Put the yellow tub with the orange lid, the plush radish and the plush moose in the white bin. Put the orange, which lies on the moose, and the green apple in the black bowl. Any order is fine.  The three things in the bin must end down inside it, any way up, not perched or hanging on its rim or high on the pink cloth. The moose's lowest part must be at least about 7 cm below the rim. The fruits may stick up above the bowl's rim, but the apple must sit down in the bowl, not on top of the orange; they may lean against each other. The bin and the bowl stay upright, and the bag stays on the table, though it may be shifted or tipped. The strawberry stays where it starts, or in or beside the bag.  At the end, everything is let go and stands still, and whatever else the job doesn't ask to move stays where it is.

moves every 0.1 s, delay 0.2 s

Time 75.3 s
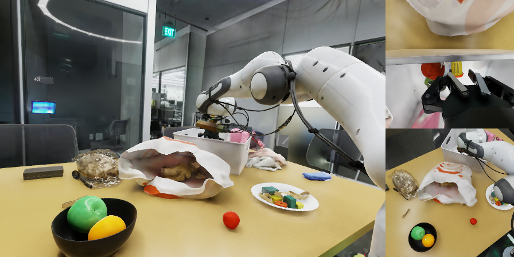C508 R528566512491599510408488538055e569482391

R491430468500509496500
R483444458500515493500
R477468451501519492500
R475487448501520491500
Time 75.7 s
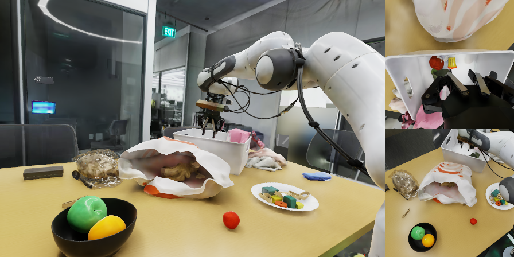C508 R526542508492599511410488543055e570472386

R482499453501518492500
R486504455502518493500
R488504457503519494500
R491502462503517495500
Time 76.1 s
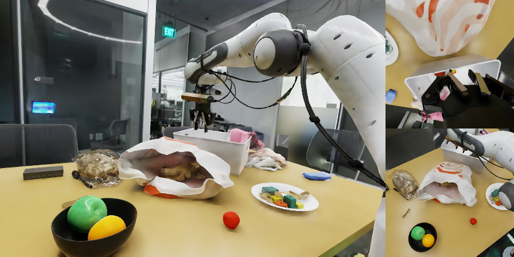C508 R516536495502599512419495558055e564465378

R487501461505517495500
R485501460505518495500
R486501463505516496500
R484503461506516496500
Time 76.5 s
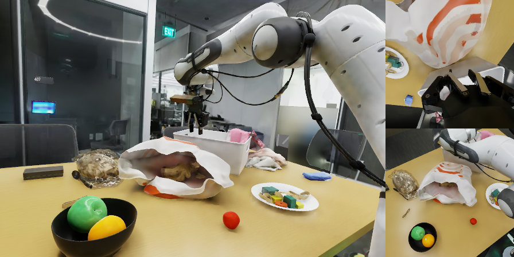C508 R510538485511599513430499572055e560461372

R484504460506516496500
R485504460506516496500
R484505458506516496500
R484506457506516496500
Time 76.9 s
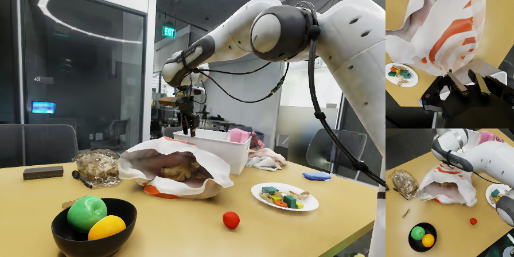C508 R502539475518597515443498582055e557459366

R484507456506516496500
R492505466504511497500
R492506466504510497500
R491507466504511497500
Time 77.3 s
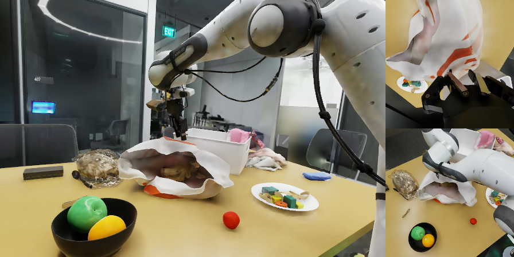C508 R493542464525595518456495590055e553458360

R488509462505513497500
R491507469504510497500
R492515471504509497500
R494523474504509497500
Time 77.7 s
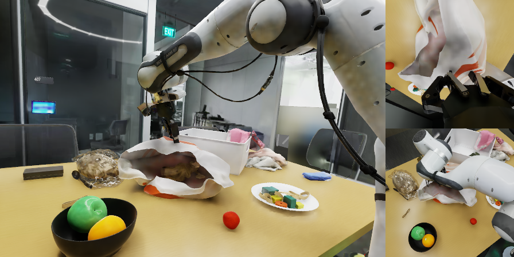C508 R488544454529594518466493594055e550458357

R496528476505509497500
R498526481504508497500
R502524489504505498500
R506521497503503499500
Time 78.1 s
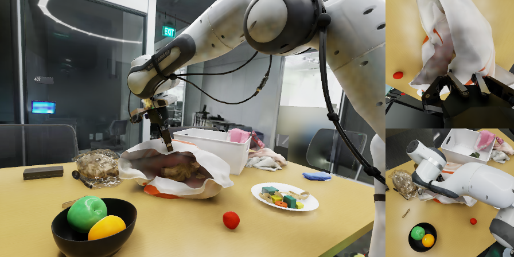C508 R484550446534592518475491596055e547459354

R509519502
R508517504
R506515504
R505514503
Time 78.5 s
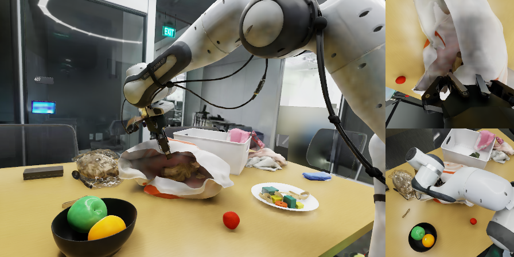C508 R485556444537591518478490597055e545461353

R504513502
R504513502
R504512502
R504510502
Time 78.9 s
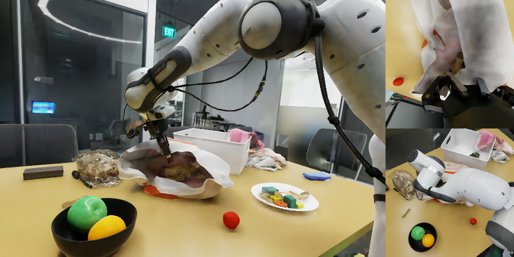C508 R486559444537591518479490597055e544462354

R503507502
R502505502
R502504502
R502503502
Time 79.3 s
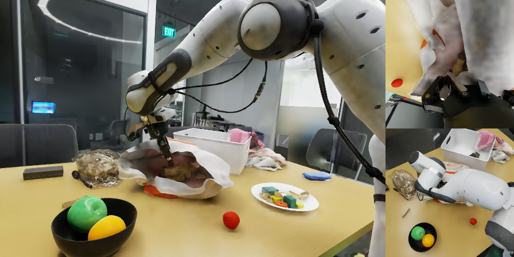C508 R486561445537591518479490597055e544462354

R502503502
R502502501
R502500499
R502498497
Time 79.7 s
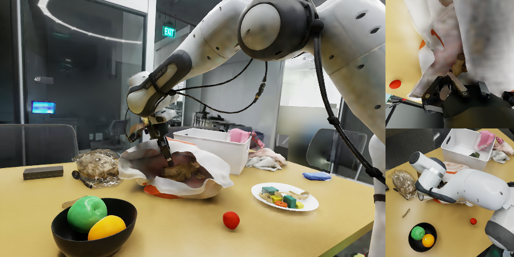C508 R486562445536591519478489597055e544462354

R501497496
R501496497
R501497498
R501498499
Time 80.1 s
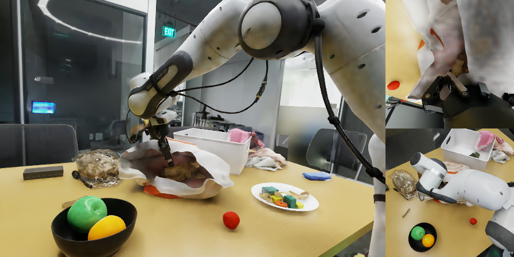C508 R487563445536591520478488597055e545461353

hold
hold
hold
hold
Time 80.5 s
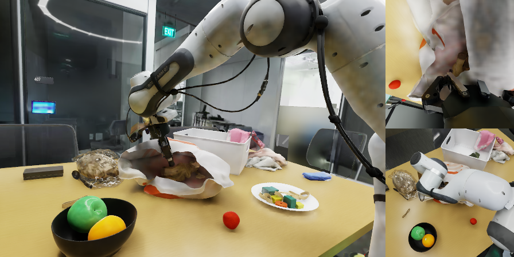C508 R487562445536591519478488597055e545461353

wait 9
R501510503500502500500
R504519504500504500500
R507527506500505500500
R508533507500506500500
R509535507500506500500
R508534507499506501500
